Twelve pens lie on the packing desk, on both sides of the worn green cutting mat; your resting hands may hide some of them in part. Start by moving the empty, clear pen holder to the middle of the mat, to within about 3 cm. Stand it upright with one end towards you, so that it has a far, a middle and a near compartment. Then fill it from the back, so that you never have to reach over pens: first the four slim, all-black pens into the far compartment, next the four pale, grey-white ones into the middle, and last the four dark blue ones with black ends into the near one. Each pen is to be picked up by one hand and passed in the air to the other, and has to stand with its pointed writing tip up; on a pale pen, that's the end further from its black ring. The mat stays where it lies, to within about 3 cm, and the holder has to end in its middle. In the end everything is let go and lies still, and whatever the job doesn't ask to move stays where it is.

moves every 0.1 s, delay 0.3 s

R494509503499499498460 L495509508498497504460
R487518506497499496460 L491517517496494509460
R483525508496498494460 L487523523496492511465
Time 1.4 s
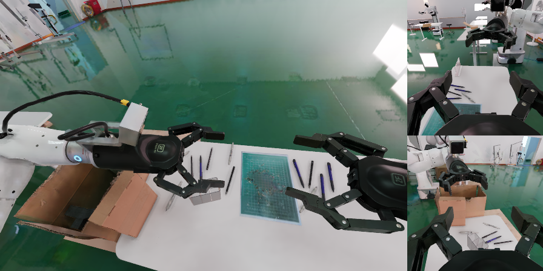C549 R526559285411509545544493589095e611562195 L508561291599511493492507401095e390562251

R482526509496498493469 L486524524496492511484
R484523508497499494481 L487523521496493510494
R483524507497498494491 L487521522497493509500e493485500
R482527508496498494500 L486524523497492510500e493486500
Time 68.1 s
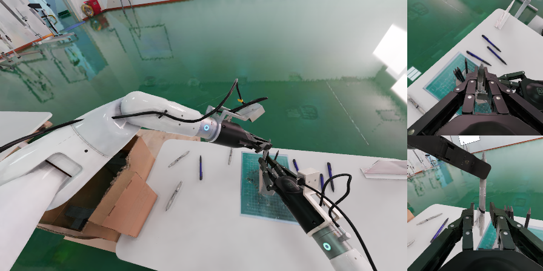C549 R539624328470513594594522527029e573598179 L545613334576562519540479411010e426553280

R519489475502497501500 L520506498506500497490
R516490478501498502500 L519505499506500497490
R513492482501498501500 L516504499505499497490
R507495488 L511502499503500498490
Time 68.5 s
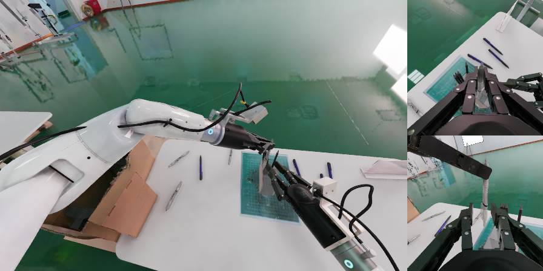C549 R544621319467510594593522531032e577596173 L548614335577560523540482410010e426555279

R506496490 L509502498503500499490
R506496490500499501500 L509501500503499498490
R506496491 L510502498503500498490
R505497493 L508502499
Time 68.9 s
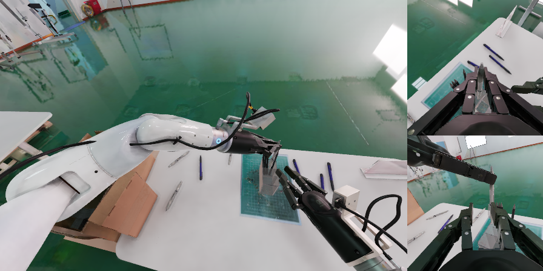C549 R549619313464509593592523533032e581593169 L554615335579556527541486410010e427560277

R504498493500499500500 L507501498501500499490
R504497494 L507501499502500499490
R504498494 L506502498
R504498494501499501500 L507501498502500499490
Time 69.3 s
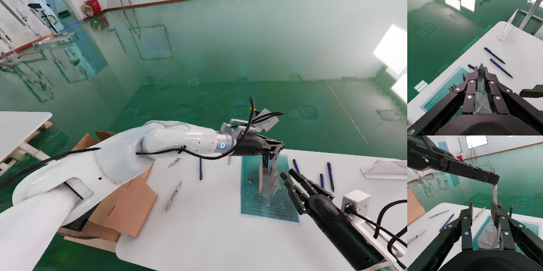C549 R551617310464508593591523534032e583591167 L556616335580553529541488410010e428562276

R502498496 L505500499
R501499499 L503501498
R499498499 L502500499
L502500498
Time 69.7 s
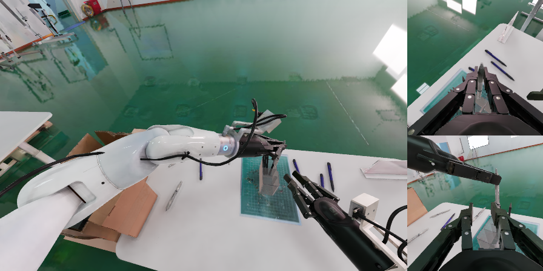C549 R553617308463508592591523535032e584590166 L558616335580551531542490410010e429564275

L502500498
L502500499
hold
hold
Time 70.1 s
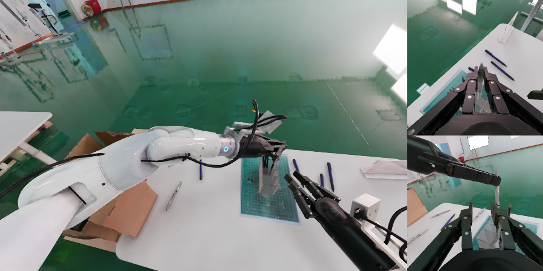C549 R553616308462507592591523535032e584590166 L558616335580551531542490410010e429564275

hold
hold
hold
hold
hold
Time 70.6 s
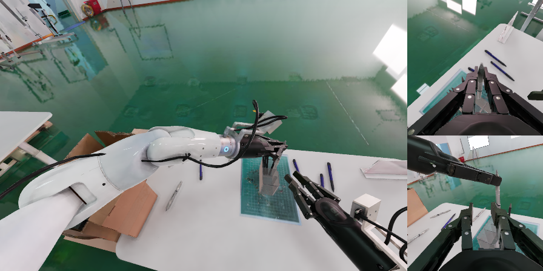C549 R553616307462507592591523535032e584590166 L559616335580551531542490410010e429564275

L499513497
L497526495
L496537493
L498537494
L499531495
L500532494
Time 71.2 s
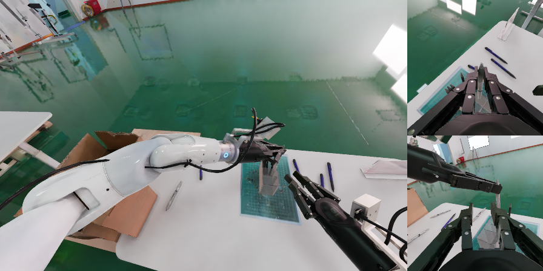C549 R553616307462507592591523535032e584590166 L558623334580551531541491409010e429568273

L501533495
L501523495
L502513497
L502512499
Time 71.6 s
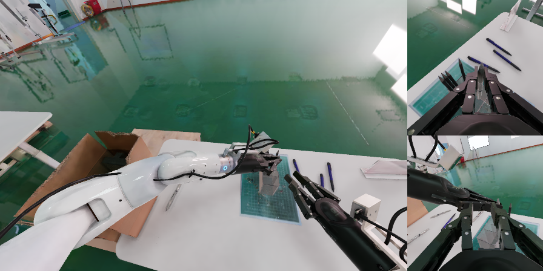C549 R553616307462507592591523535032e584590166 L557637332580551531541492409010e430574269

L501513497
L501507497
L501500500500500499522
L500501500500500500522
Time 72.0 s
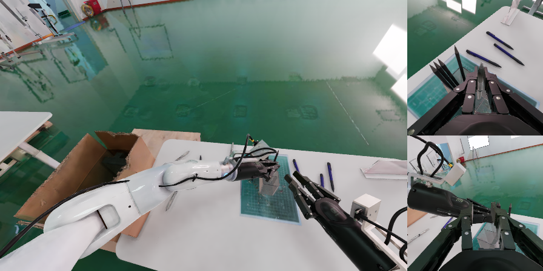C549 R553616307462507592591523535032e584590166 L558644331580551531541491409010e432578266

L496497498499500500518
L493492496500500500505
L484486498499499500500
L477483497497499500500
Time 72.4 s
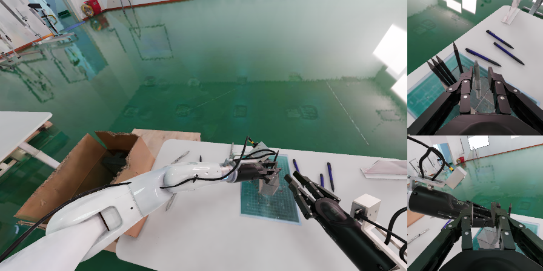C549 R553616307462507592591523535032e584590166 L558645330580551531541490410028e432578266

L472487506495496501500e476482507
L470495513493493502500e481483507
L470501520493491503500
L470506523492489503500
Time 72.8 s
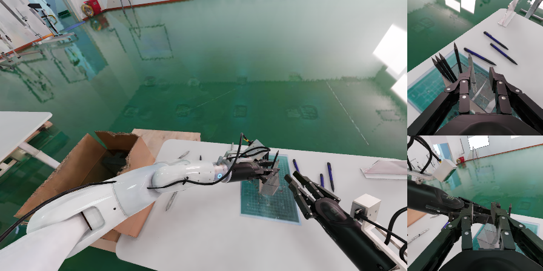C549 R553616307462507592591523535032e584590166 L552639328580552530543485411030e425575267

L480505516495493503500
L481506517495493503500
L477509523493490503500
L478509522494490503500
